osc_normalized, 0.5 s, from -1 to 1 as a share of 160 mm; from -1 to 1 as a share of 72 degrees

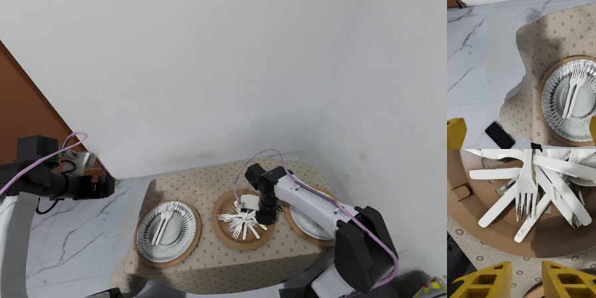R 249 -181 99, -1 -1 -100, 96 -28 -1, 22. L 279 360 303, 47 2 -88, 2 -100 -1, 94. Camera -47 -26 795, 69 -2 -73, -5 -100 -2

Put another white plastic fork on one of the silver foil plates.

[0.027, 0.141, -0.263, -0.003, 0.003, -0.052, 0.35, 0.000, 0.000, 0.000, 0.000, 0.000, 0.000, -1.00]
